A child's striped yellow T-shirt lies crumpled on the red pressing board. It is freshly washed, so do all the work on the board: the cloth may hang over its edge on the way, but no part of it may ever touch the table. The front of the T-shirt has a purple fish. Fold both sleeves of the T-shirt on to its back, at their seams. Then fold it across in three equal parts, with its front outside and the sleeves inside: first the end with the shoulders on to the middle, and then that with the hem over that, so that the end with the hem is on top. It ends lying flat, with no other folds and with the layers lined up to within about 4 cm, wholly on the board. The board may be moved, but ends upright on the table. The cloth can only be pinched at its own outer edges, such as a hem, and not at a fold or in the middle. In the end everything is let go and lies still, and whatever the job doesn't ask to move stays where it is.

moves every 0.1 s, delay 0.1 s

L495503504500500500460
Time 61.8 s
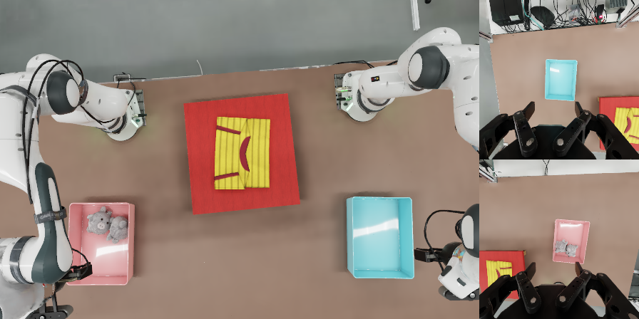C584 R377768196505600506401505489086e370710311 L639759211505600497400505496086e633710330

L491506507500500500460
L479513517499499500460
L468518526498499500460
R505503503500497500460 L458523537497498500470
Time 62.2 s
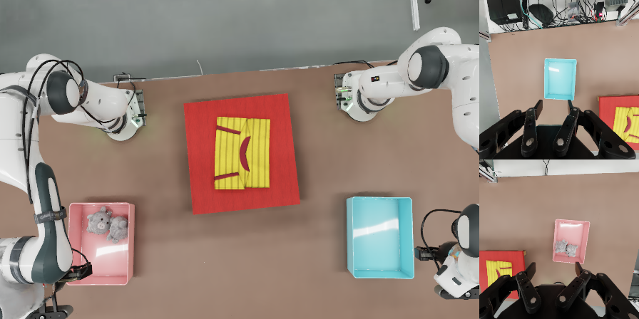C584 R377768196505600506401505489086e370710311 L636761212505600498400505497050e633710331

R511506506500494499460 L451525547496498501482
R524513513499485498460 L449527552496498501495
R535518519499479497460 L449528554495497502500
R548523527498472495473 L451529554495497502500
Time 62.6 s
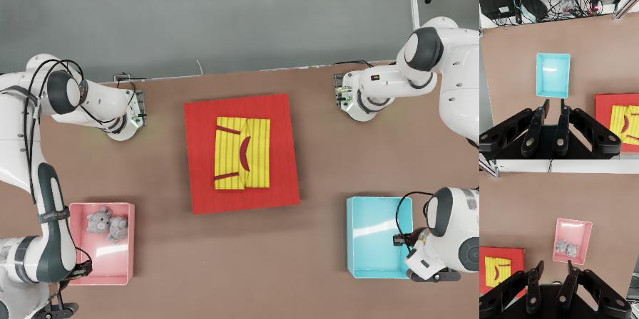C584 R380771197504600507402506481050e371709312 L622769221506600497400506496026e630709341

R555525534497468494482 L452530552495497502500
R558526538497466493492 L452530551495497502500
R558526541497466492500 L452530550495497502500
R557526541497466492500 L452529549496497502500
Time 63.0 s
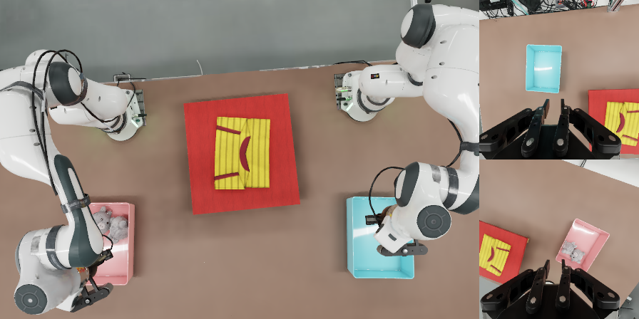C584 R395779204505599509413509451027e372709316 L606778234506600495400506494026e628709355

R556526540497465492500 L452529549496497502500
R556526539497465492500 L453528548495497502500
R556526538497465491500 L453528547495497502500
R556526538497466491500 L453527546495497502500
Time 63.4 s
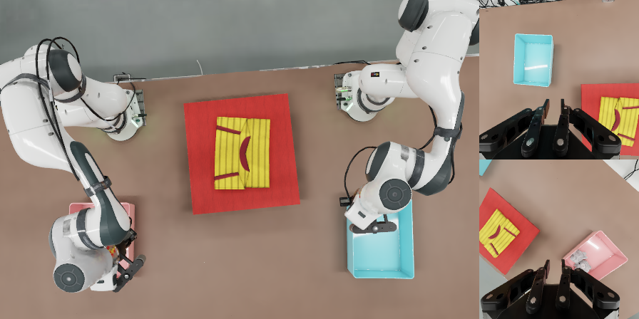C584 R413788214507599511437513423027e372709321 L590787247506600493400505493026e628710364

R556526537497466491500 L454527546495497503500
R555526537497466492500 L454527545495497503500
R555525537497466492500 L455527545495497503500
R556525537498466492500 L455526545495497502500
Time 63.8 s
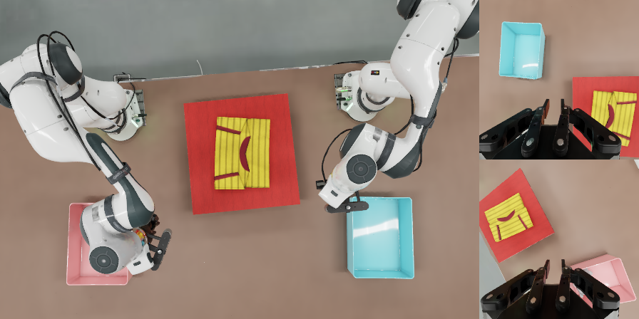C584 R430798224509599513469515406027e373708323 L575797260505599490401505491026e627712370

R556525535498465492500 L455526544496497502500
R556526534498465492500 L455525543496497502500
R557528531499465492500 L455525542496497503500
R559530530500466492500 L455526542496497503500
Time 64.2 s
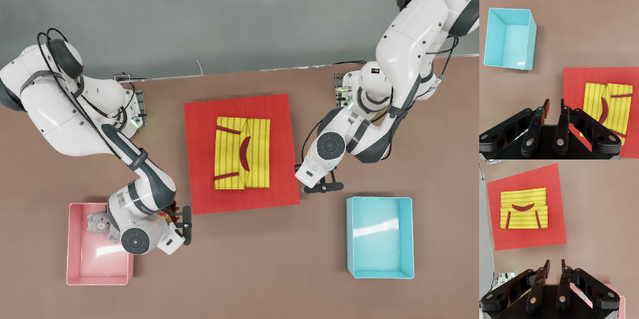C584 R446805235509599515506514401027e374709323 L560806272506599488401504489026e627713374

R560531529500466492500 L454527541496497503500
R560531528500466492500 L453528541497497502500
R560531529500466493500 L451529541498497502500
R561530529500465493500 L449530541499498503500
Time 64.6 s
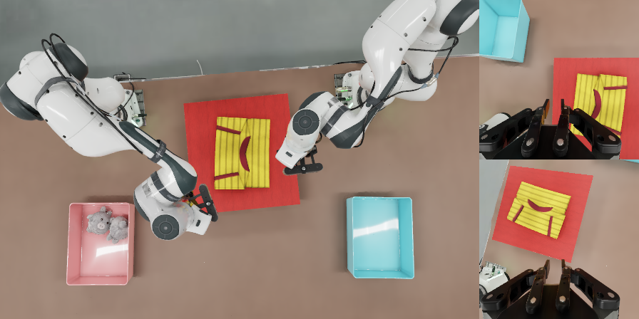C584 R462815245508598517541513410027e379709318 L546814285506598483401504487026e625714376

R563528528501465493500 L447530540499498503500
R564527527501465493500 L446529539500498503500
R565528526501466493500 L445528537500497502500
R565528525501466493500 L446527533499498502500
